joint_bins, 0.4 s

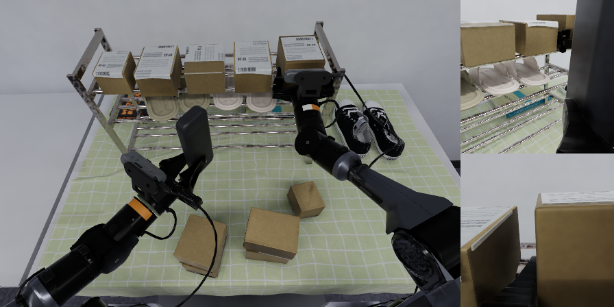R joints 25 102 -75 43 -36 -38, 529 -152 352, 100 2 7, 2 -100 -1, 89. L joints -39 56 -34 1 -19 0, 276 92 337, 80 -61 -1, -61 -80 0, 24. Camera -5 7 749, 58 3 -82, 0 -100 -3

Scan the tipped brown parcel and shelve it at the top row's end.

126 128 129 126 128 130 229 128 128 128 128 128 128 0
